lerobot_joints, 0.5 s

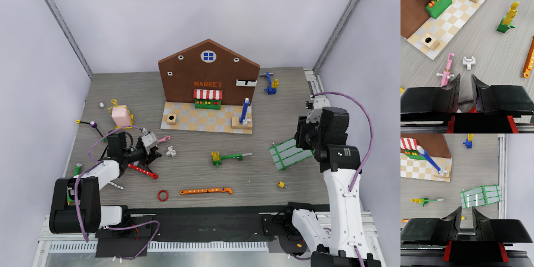R joints -6 49 60 -51 -4 -4, 244 -319 235, 76 -1 -65, 0 -100 1, 26. L joints -1 76 24 8 49 40, 280 192 55, 47 -75 -46, -86 -51 -5, 27. Camera -162 7 966, 50 1 -87, -1 -100 -2
{"right_j1.pos": -6.3, "right_j2.pos": 49.3, "right_j3.pos": 60.0, "right_j4.pos": -50.6, "right_j5.pos": -4.4, "right_j6.pos": -4.5, "right_grip.pos": 30, "left_j1.pos": -0.5, "left_j2.pos": 75.8, "left_j3.pos": 23.8, "left_j4.pos": 7.9, "left_j5.pos": 49.0, "left_j6.pos": 39.8, "left_grip.pos": 31}

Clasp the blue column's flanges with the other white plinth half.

{"right_j1.pos": -6.3, "right_j2.pos": 49.3, "right_j3.pos": 60.0, "right_j4.pos": -50.6, "right_j5.pos": -4.4, "right_j6.pos": -4.5, "right_grip.pos": 30, "left_j1.pos": -1.1, "left_j2.pos": 76.4, "left_j3.pos": 23.3, "left_j4.pos": 7.2, "left_j5.pos": 48.9, "left_j6.pos": 39.5, "left_grip.pos": 31}
